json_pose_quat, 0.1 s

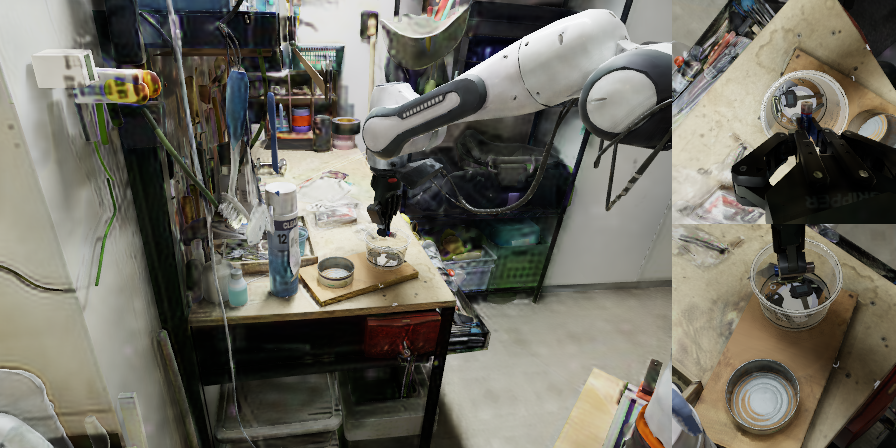R 628 -84 102, -3 1 -100, -17 99 1, 14. Camera 85 634 561, 63 -64 -44, -71 -71 1
{"arm": {"position": [0.628, -0.084, 0.102], "rotation": [0.013, 0.083, -0.996, -0.004], "gripper": 0.014}}

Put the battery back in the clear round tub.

{"arm": {"position": [0.619, -0.085, 0.076], "rotation": [0.003, 0.087, -0.996, -0.001], "gripper": 0.000}}
